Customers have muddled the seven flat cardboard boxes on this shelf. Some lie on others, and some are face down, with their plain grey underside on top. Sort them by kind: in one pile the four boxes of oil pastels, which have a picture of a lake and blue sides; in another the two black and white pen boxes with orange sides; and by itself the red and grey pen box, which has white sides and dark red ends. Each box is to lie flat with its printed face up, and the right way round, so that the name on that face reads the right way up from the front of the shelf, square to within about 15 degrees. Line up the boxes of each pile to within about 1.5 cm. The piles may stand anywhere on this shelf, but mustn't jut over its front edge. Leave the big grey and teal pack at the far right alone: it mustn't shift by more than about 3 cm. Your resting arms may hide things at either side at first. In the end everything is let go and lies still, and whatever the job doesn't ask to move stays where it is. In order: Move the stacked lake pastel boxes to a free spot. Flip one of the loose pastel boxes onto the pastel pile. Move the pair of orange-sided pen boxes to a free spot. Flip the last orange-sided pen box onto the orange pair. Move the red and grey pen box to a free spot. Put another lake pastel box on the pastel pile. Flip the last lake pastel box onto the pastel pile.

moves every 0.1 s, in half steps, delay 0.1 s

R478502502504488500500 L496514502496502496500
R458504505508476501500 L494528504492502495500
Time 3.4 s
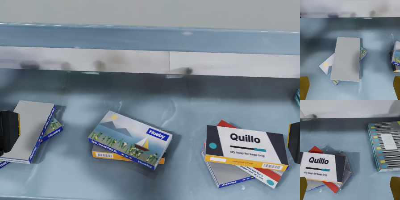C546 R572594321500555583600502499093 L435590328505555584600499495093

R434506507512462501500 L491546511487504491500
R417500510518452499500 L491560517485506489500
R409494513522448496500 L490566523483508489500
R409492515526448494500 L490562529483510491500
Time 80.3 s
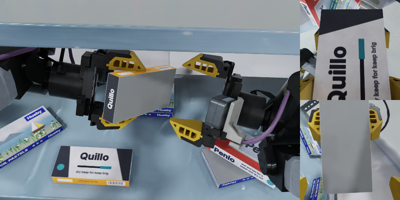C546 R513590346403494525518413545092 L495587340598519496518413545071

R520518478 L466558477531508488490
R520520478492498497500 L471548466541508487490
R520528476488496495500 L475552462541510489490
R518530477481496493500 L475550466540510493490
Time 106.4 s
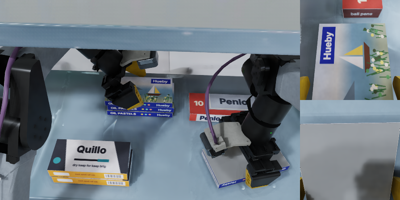C546 R549637340483598494472501596092 L496624381565576498497501400092

hold
R500500498498498500460
R500500498498498500460
R500500500500498500460
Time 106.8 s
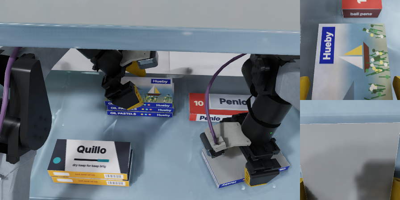C546 R549637340483598493472502596084 L496624381565576498497500400092

R500500500500498500460
R500500500500498500460
L500486500504500500500
L500472500508500497500
L500460500512500497500
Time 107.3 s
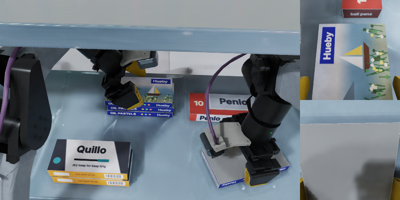C546 R549637340483598493472502596084 L496624381565576498497501400092

L500450498516500497500
L500446498516500497500
L500442498518500497500
L504434498515498493500
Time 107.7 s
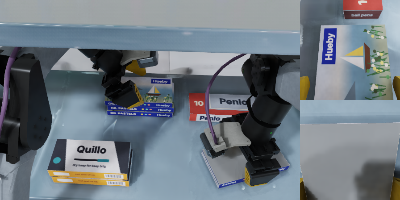C546 R549637340483598493471502596084 L496623382566575499497502400092

L506428496513498491500
L520418494509494483500
L532412494504490474500
R500488500 L545408490497488464500
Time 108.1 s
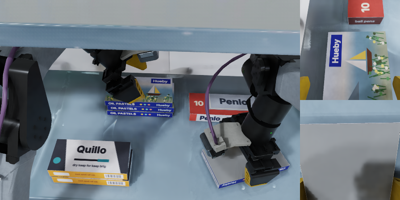C546 R549637340483598493471501596084 L497619383568574501499503400092

R500476500 L558402492495486456500
R498464500502502502490 L566396493494486452500
R496450498504506504490 L568394495492486448500
R486444497511512513490 L564400491488486449500
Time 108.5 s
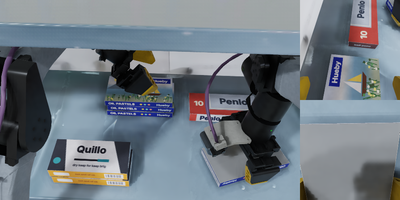C546 R549636341483598493470502595084 L504612382579562501506493400092

R476444496516518521490 L558404492484486449500
R463438495522522530490 L552408492480486449500
R458432497529528538490 L548404494480488451500
R454434502533530544490 L540404493480488453500
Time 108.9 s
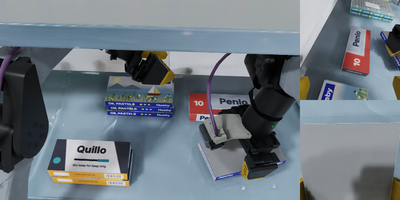C546 R545631341476597499473494596084 L511606381589545501513476404092

R452440508534532546490 L535404489480490453500
R451442516534532548490 L525408486479490456500
R450438522534532552490 L521408484479490458500
R450434526534532554490 L513410483479488462500
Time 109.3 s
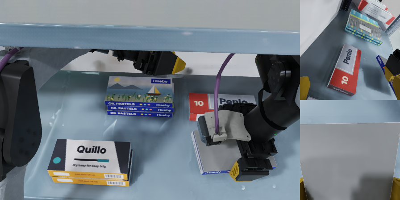C546 R540625339460591513486480597084 L516602381596529501515455412092

R450428530534530556490 L507412481479488464500
R448424534534528556490 L496414478479488465500
R449420538535526558490 L490416479479486467500
R449416540533524560490 L480422475478484470500
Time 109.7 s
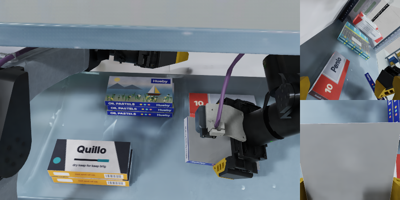C546 R533621340444578528503469595084 L516599380599517504514435426092

R449412542533522562490 L472424476478482472500
R449406546531518562490 L464430473478480472500
R450400548531516564490 L456434475478478474500
R448396550529512564490 L444440478478474476500
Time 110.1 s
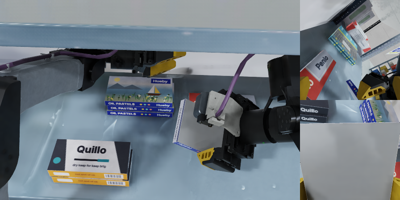C546 R528617345432562540522465591084 L514597375599509508512418444092

R448392548529510566490 L438442483478470478500
R450388550527508566490 L434448481478468480500
R454384550525506564490 L432452481478466480500
R458386549523504560490 L430460481478464480500
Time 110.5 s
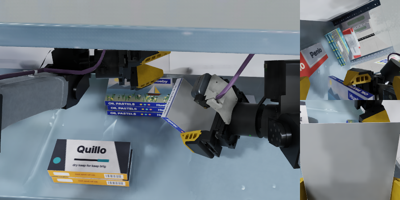C546 R522612352423542548538469587084 L507596372599505516510407465092

R464394547520502557490 L428464481479464482500
R472412530519500543490 L447462488491472485500
R478414522519500539490 L451462490495474486500
R479416518519498535490 L455466489499474486500
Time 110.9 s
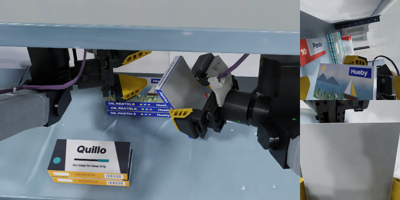C546 R517606359418525552547477585084 L498596369596504527508401485092

R479424516516498531490 L455472487499474488500
R481430514514498529490 L457468489503476490500
R483430509516498529490 L463464493509478491500
R485432509516498527490 L467466494511480491500
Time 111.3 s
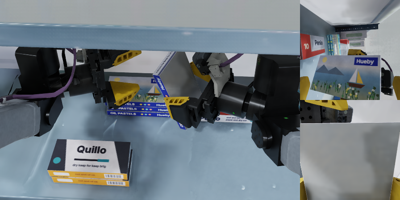C546 R515603363416516552550483585084 L494597367594504533505400496092

R487434507516498525490 L474468496513484493500
R486436505516498525490 L480468498516486495500
R488436501516498521490 L484466497520486496500
R490438499517498519490 L484464495522486496500
